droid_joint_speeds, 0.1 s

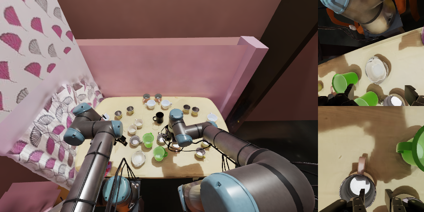R joints 103 -98 137 -129 -90 13, 307 -47 71, 0 0 -100, 1 100 0, 38. L joints 92 -119 131 -92 -115 22, 231 274 197, -15 -43 -89, 28 85 -45, 87. Camera -129 47 932, 67 0 -74, -1 -100 -1

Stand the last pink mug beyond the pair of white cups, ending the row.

[0.00, 0.16, 0.05, -0.18, 0.00, 0.00, 0.62, 0.00, 0.00, 0.00, 0.00, 0.00, 0.00, 0.01]
